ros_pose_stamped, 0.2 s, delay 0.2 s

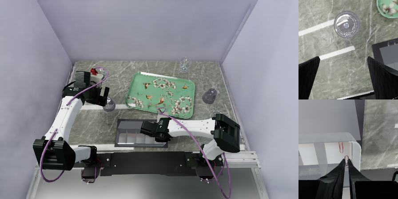R 111 -79 50, 39 -9 -92, -3 -100 8, 5. L 290 275 168, 54 -16 -83, -29 -96 -1, 86. Camera -178 6 948, 52 -1 -86, -1 -100 1
right_pose: {position: {x: 0.1105, y: -0.0787, z: 0.0500}, orientation: {x: 0.979, y: -0.004, z: 0.199, w: 0.043}}
right_gripper: {position: 0.0054}
left_pose: {position: {x: 0.2902, y: 0.2755, z: 0.1681}, orientation: {x: 0.944, y: -0.144, z: 0.293, w: 0.038}}
left_gripper: {position: 0.0864}

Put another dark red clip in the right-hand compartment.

right_pose: {position: {x: 0.1123, y: -0.0653, z: 0.0514}, orientation: {x: 0.979, y: -0.012, z: 0.202, w: 0.010}}
right_gripper: {position: 0.0015}
left_pose: {position: {x: 0.2904, y: 0.2755, z: 0.1681}, orientation: {x: 0.944, y: -0.144, z: 0.293, w: 0.039}}
